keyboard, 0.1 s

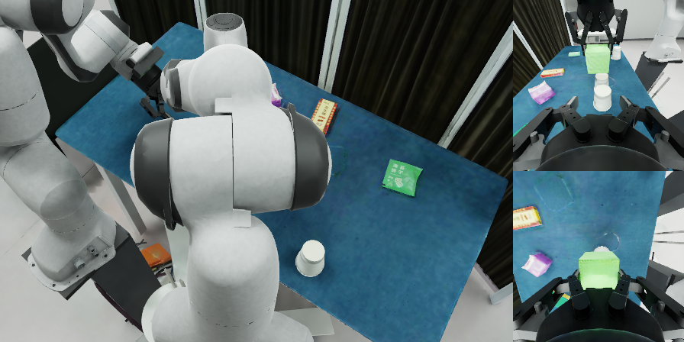R -65 893 675, -1 100 0, -54 -1 -84, 61. L -194 930 758, 72 52 -46, -55 2 -84, 85. Camera 1062, 0 85 52, 100 0 0

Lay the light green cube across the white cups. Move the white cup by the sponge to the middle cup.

R> a4 f3 w1 x11 L> a1 r1 w1 x1
